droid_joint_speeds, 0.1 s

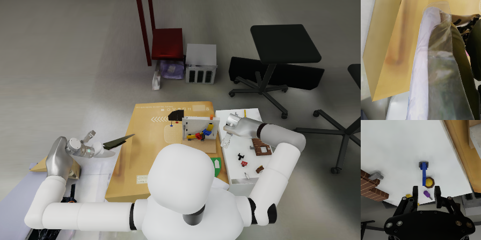R joints 97 37 -128 -78 -116 -50 -11, 550 -299 80, 34 -18 -92, 50 87 1, 27. L joints -38 85 55 -82 -31 0 -66, 384 417 113, 19 -48 -86, 19 -84 51, 70. Camera -160 33 1250, 56 -1 -83, -4 -100 -1

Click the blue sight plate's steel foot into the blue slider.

[-0.22, -0.12, -0.03, 0.29, -0.03, 0.19, 0.00, 0.63, 0.00, 0.00, 0.00, 0.00, 0.00, 0.00, 0.00, 0.00]
